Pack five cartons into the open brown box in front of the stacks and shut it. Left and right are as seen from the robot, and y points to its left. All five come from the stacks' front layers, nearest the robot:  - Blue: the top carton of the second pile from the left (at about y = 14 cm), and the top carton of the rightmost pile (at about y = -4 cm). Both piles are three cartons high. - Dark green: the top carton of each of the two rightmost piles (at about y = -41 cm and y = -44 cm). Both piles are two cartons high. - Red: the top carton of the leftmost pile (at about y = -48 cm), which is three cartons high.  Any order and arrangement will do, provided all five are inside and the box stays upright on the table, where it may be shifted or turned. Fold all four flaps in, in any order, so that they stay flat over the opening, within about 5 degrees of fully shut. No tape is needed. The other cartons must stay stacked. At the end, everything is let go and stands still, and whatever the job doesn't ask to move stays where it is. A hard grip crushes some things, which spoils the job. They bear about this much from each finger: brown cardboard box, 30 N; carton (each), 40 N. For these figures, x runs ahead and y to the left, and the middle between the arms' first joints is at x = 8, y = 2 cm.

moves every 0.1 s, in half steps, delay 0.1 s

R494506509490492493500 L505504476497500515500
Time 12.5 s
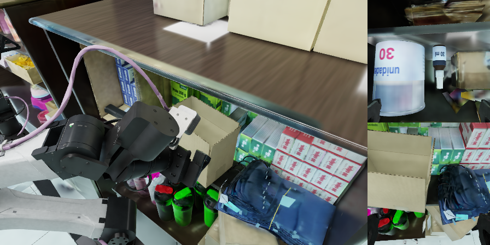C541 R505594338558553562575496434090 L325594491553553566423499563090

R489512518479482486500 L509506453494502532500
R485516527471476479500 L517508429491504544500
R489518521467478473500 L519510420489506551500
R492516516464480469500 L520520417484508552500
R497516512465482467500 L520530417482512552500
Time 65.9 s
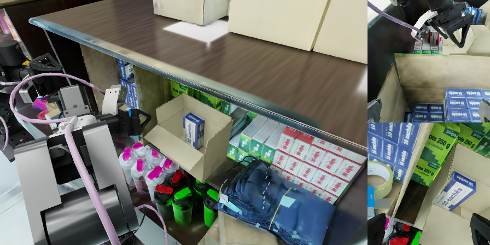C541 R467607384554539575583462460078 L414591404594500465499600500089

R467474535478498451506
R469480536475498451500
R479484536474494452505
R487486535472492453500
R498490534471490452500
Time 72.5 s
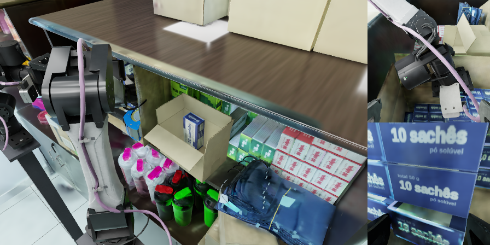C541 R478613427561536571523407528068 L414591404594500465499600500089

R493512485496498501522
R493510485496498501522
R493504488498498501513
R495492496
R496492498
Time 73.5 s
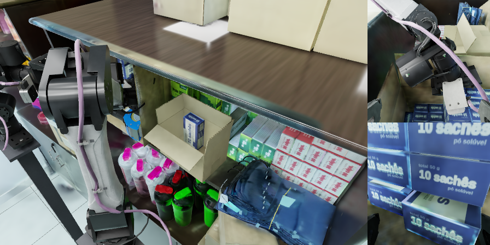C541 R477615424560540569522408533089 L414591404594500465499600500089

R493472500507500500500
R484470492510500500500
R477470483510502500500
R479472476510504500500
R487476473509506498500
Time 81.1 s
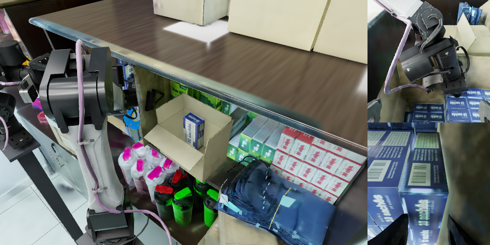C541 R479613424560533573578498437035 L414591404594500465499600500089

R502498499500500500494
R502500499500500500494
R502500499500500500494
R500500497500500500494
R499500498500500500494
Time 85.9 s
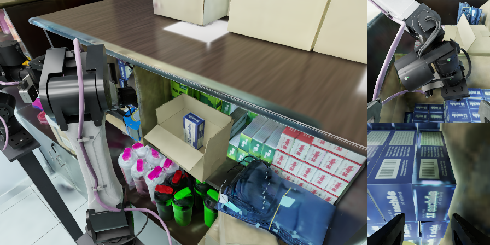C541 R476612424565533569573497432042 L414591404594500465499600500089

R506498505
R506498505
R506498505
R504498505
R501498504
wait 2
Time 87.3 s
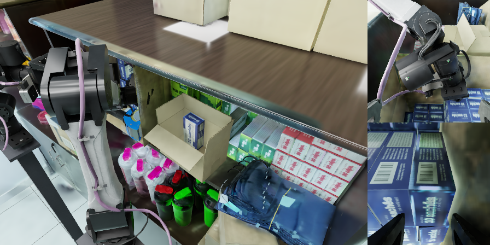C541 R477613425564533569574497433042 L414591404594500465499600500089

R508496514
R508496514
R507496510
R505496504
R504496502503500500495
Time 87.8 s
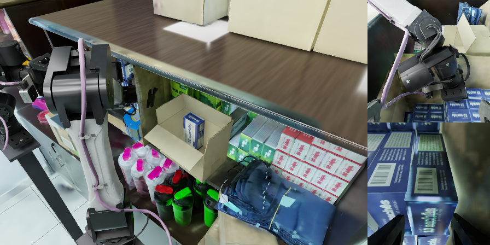C541 R479613427564533569574497433042 L414591404594500465499600500089

R503496500503500500495
R503496500503500500494
R503498500503500500494
R503498500503500500494
R503498500503500500494
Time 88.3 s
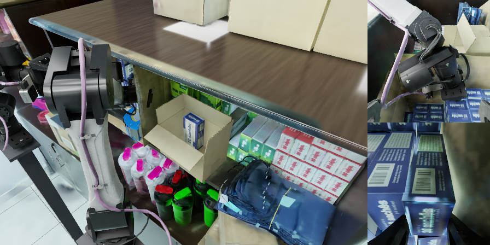C541 R479613427564533569574497433034 L414591404594500465499600500089

R502498499503500500495
R502498499503500500495
R502498499503502500507
hold
hold
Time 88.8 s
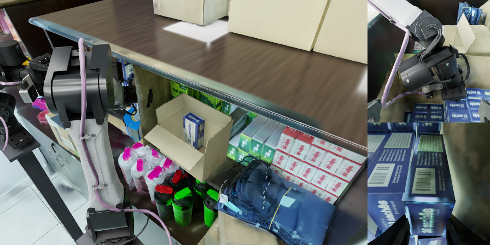C541 R479613427564533570574497433032 L414591404594500465499600500089

hold
R502488496500498500500
R502476493500496500500
R498468484500494500500
R493460478500490500500
R483460468500492500500
R474468462500494500500
R467480457
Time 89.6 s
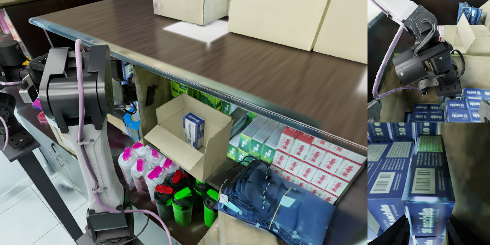C541 R479609425562531572576499435032 L414591404594500465499600500089

R465486451
R467486450
R471484449
R474484447
R474484447
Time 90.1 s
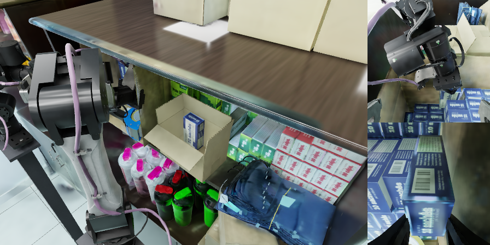C541 R473607418560532574578499437032 L414591404594500465499600500089

R474486447
R474486447
R476488445
R478490444496504498500
R479490443496504498500
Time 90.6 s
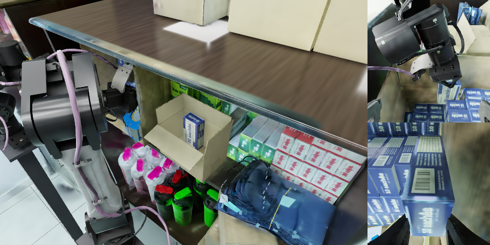C541 R466605411559531574578499438032 L414591404594500465499600500089

R479490443496504498500
R476490438495500496500
R472490433495494496500
R465488428495480496500
R464486429496468495500
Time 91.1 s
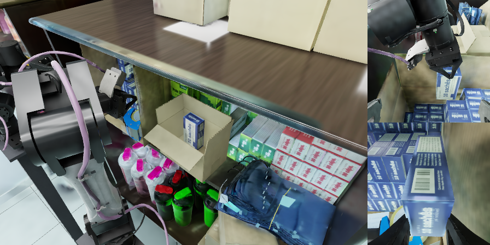C541 R459603403556532577581500441032 L414591404594500465499600500089

R462486433496458495500
R455486441495450494500
R452484451495446494500
R452484456495442494500
R457486460495442494500
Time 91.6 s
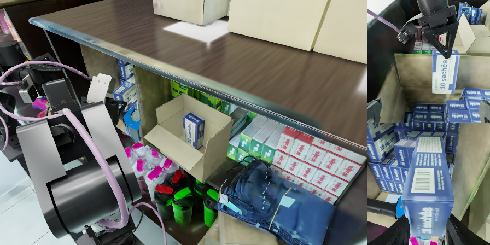C541 R453599391535530589593501463032 L414591404594500465499600500089

R458490462492440493500
R462496463491438492500
R467500463490438490500
R467504463490436490500
R462506461490432490500
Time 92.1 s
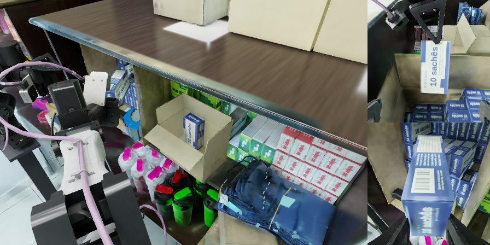C541 R449593385505528596600502494032 L414591404594500465499600500089

R461508462488434491500 L514500495
R457510463488438491500 L524500492
R452510464490442493500 L530498490
R457504470492454496500 L523490497502496496500
R464494472496460498500 L520478503503494490500
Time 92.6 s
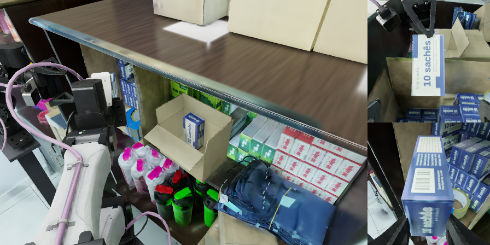C541 R448594381480532593598499521032 L417594402593504463495600498089

R468486474500466500500 L520472503504494489500
R472478476503468500500 L523474500503496490500
R472472476503468500500 L523476497503496490500
R475472477503468500500 L522474499503496490500
R475472477503470500500 L520472500503496490500
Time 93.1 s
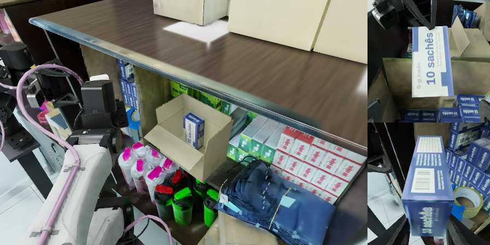C541 R446595379467534588594500535032 L420594401593505464495600499089

R474478479503476500500 L515470503503496490500
R475482481503480500500 L511472504503496490500
R481482485503486500500 L507474502503498490500
R485482487503488500500 L504476502503498490500
R486482488501490502500 L504478502501500492500
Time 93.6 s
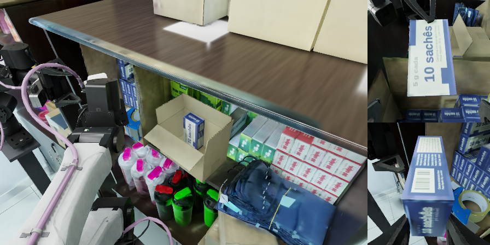C541 R444594378460534585591500542032 L422594401594504466496600499089

R489482488501492502500 L504478502501500492500
R490482490503494500500 L503482500502500493500
R492488493 L503486500
R495496496 L500494500
hold
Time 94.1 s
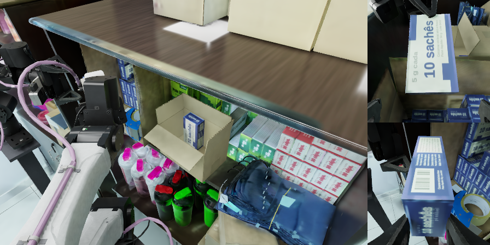C541 R443591376458532585589500545032 L422591401594501466499600500089

hold
hold
hold
hold
hold
hold
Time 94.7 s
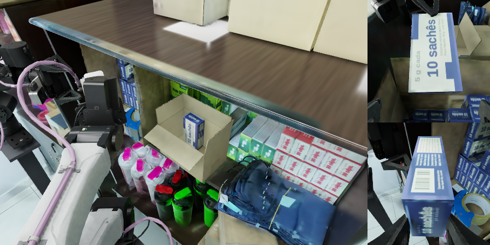C541 R443591376457533584589500545032 L422591401594500466500600500089

hold
L513494500499498496500
L524484502497494490500
L534490502496494491500
L537492502494494492500
L536488501495494494500
L533484497495496494500
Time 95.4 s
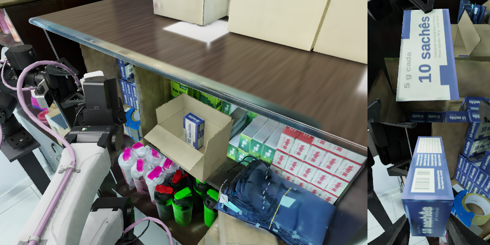C541 R443591376457533584589500545032 L427594401594501467499600499089

L523478500496496491500
L521480501497498492500
L522486499496498495500
L521488494
L520490493
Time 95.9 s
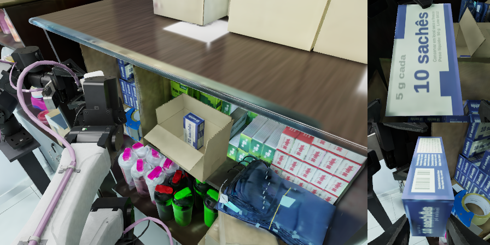C541 R443592376457533584589500545032 L432593400595500468500600499089

L516494495496500498500
L518496497
L516498495496500501500
L512496496496500501495
L509492498496500501495
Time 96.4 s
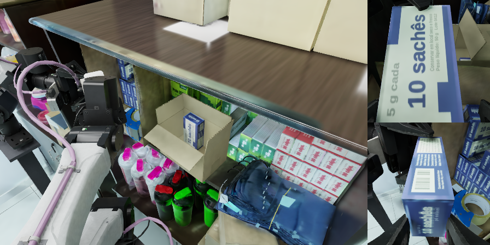C541 R443591376458533584589500545032 L435594398594501467499600499089

L506494501497500500494
L504498502496500501494
L503500500496500501494
L503500500496500501494
L503498500497500500494
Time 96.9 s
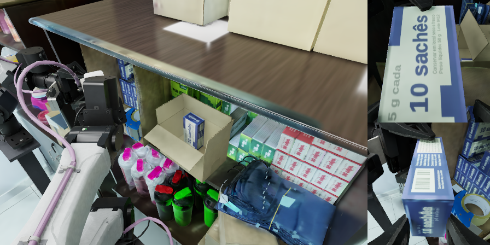C541 R443591376458532585589500545032 L436593398594500467499600498078

L501498502497500500494
L501496502499500498494
L500498500500500500494
L500500500500500500494
L500502500500500500494
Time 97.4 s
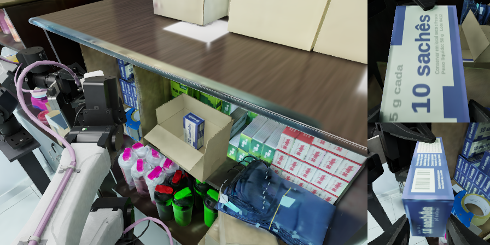C541 R443591376458532585589500545032 L436593398594499467500600497068

L500502500501500502494
L500506500500500503494
L500506500500500503494
L500506500500500503495
L500506500500500503495
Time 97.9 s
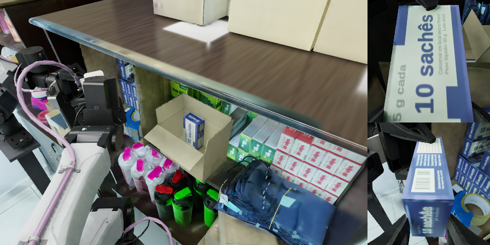C541 R443591376458532585589500545032 L436592398594499467501600497063

L500506500500500503507
L500506500
L500506500
L500506500
L500506500
L500506500
L500506500
L500506500
L500506500
L500506500
L500506500
L500506500
L500504500
R500500500500498500519 L500504500
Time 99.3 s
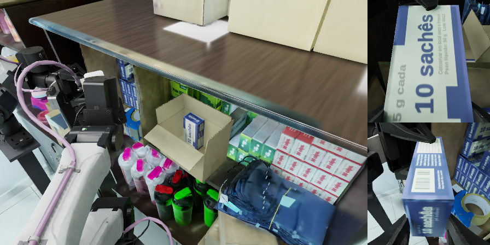C541 R443591376458533585589500545032 L436592398594499467500600497063

R500500500500498500519 L500504500
R500500500500498500512
R500506497 L498482501501500492500
R500510497 L498476501502500489500
R502512499 L497476500502500489500
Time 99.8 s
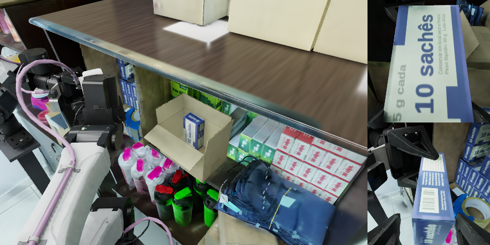C541 R443590376456530585589499546050 L436596398594504467494600496063

R511512482492514509507 L499476498502500489500
R521510464489528518507 L497480500503500490500
R519512463486538531508 L498484501502500493500
R515524471482542539505 L498490501
R514542489476544544508
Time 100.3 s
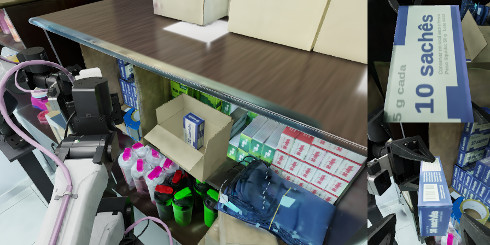C541 R443584371460523589592505540060 L436593398594500467498600497063

R520554500472548546505
R524542502478552547507
R525532503484554548505
R525526506486554548507
R527524509489556548500
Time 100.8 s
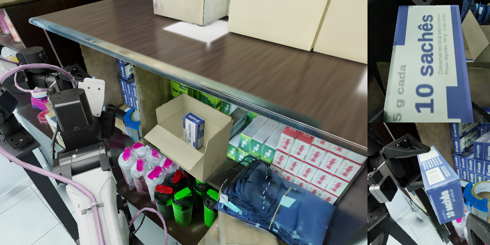C541 R441588368470523592592532522071 L436593398594500467499600497063

R528518511493556550506
R526518511495556549500
R524518509498554550505
R523514507500554550500
R525514506506554551505
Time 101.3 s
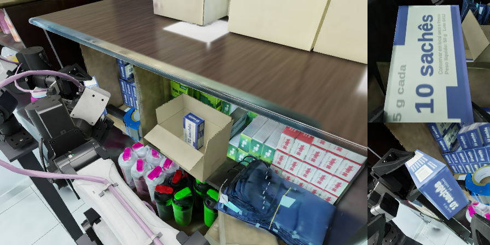C541 R440589369485521597582558500079 L436593398594500467499600497063

R524512505509552551500
R522512503509550551500
R521510501512548552500
R519508498514546552500
R518508497516544551500
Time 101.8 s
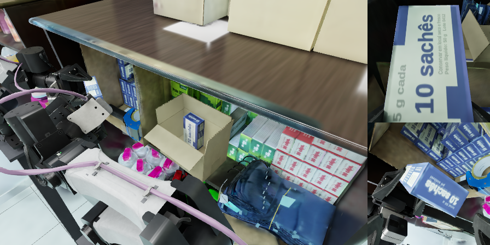C541 R440590369502516599559579486082 L436593398594500467499600497063

R518510497516544551506
R518512497518544549506
R517510499519542548505
R517502499523540550500
R520496510527536552500
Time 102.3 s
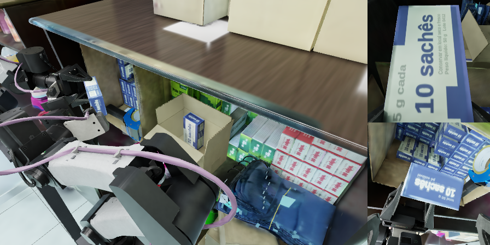C541 R439592369518511598531593483089 L436593398594500467499600497063

R520494520532532551500
R524494525526524538500
R527502522518518524500
R522498519511512512500
R515504516505506504500
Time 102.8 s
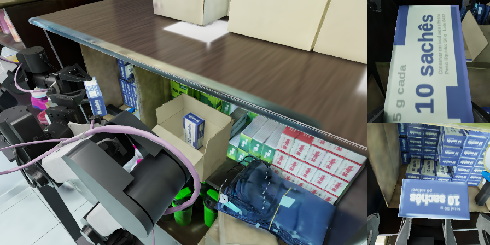C541 R441591374530503595505600495089 L436593398594500467499600497063

R511514514
R510518513498500494500
R508520514496500495500
R507520512495500494500
R505520506495500494495
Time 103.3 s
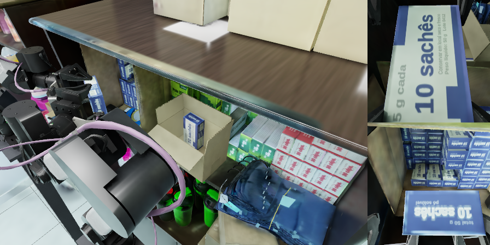C541 R443590377533501594500600499089 L436593398595500467499600497063

R503520500494500492495
R502520499494500492494
R502520499494500492494 L499504498
R502520499494500492494 L499506498
R502518499495500494494 L499506498
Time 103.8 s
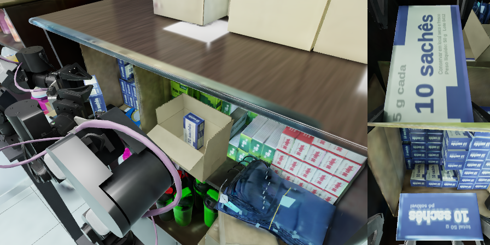C541 R443590378533502595501600498081 L436592398595499467500600498063

R503516498496500495494 L499506498
R503512498496502495494 L500506500
R503508498498502497494
R502504499498502497494
R502502499499502498494
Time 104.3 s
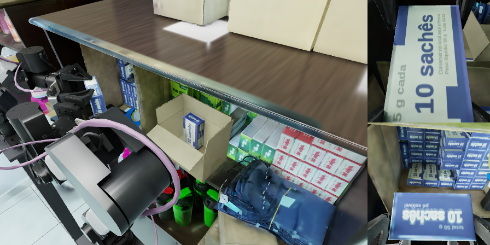C541 R443592378532502595503600497070 L436593398595500467499600497063

R502500499500500500494
R502498499500500500494
R502498499501500502494
R502498499501500502494 L499504498
R502498499501500502495 L499504498
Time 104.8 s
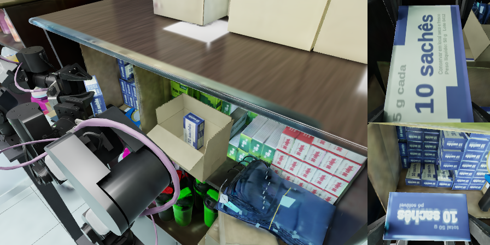C541 R443593378532503595504600496063 L436593398594500467500600497063

R502496499501500502495
R500498500501500502507
hold
hold
hold
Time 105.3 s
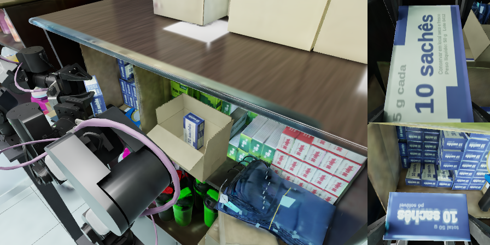C541 R443593378532503595504600496062 L436593398594500467500600497063

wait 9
L500502500498500501527
L500502500498500501527
L501500502500500500516
L501496502
L503496500
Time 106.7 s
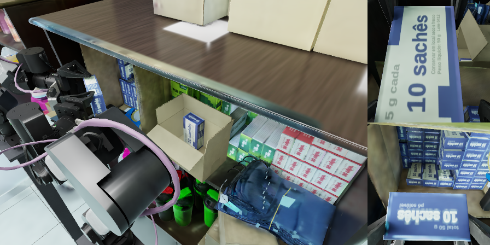C541 R443592378532502595503600496062 L436594398594500467499600497089

L502496499
L502496499
L502494499
L474496509
L449496519
R518500484490506477500 L424496525
R536500468479510456500 L414500523
R552498456471516439500 L409508516502506509500
R560504450463518428500 L407516513504508515500
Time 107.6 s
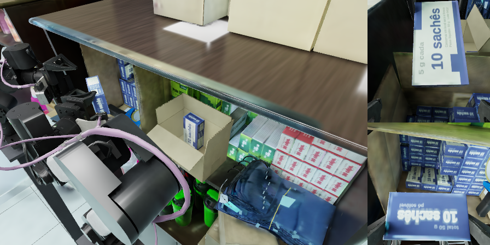C541 R446591375535503594511599493062 L424589403595495470505600499089

R554512459462516431500 L436526501501510517500
R549510468464512437500 L468542491499510521500
R542504473469510446500 L495554486495512524500
R541498474471508452500 L498538491498506517500
R559492468466510445500 L498522494499504508500
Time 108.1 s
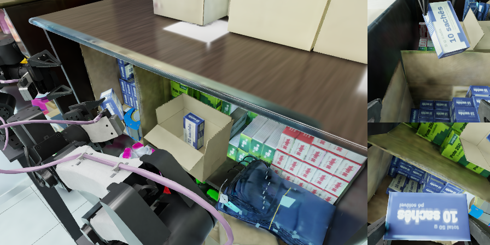C541 R455591368543506590541588474062 L414588405595498468502600500089

R581490461459512436500 L499516496
R599488455454514430500 L499510498
R605490453447514424500 L499506498
R587494462451510432500
R564496472452504441500
